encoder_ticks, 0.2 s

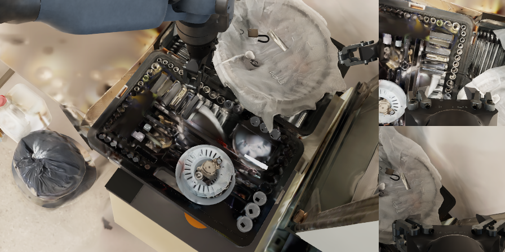R joints -102 -71 45 86 128 -28 3, 674 -265 231, 54 -8 -84, 43 -83 36, 103. L joints 130 71 -83 -77 123 -31 -49, 560 27 104, 6 -21 -98, 99 -8 8, 69. Camera 143 51 870, 36 -4 -93, 29 -95 15
890,1243,2564,3032,3502,1731,2082,103,3526,2851,1102,1178,3449,1700,1485,69

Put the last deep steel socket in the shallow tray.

890,1243,2564,3032,3502,1731,2082,103,3513,2843,1059,1168,3395,1617,1554,70
